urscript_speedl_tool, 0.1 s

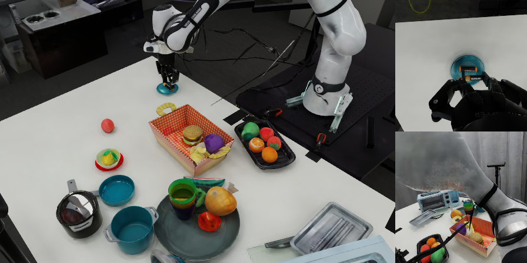R -125 840 1231, 1 100 -2, 64 -2 -76, 49. Camera 878, 0 67 74, 100 -1 0

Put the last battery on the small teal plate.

speedl(in_tool([0.000, 0.000, 0.000, 0.00, 0.00, 0.00]), a=5)
rq_move(72)
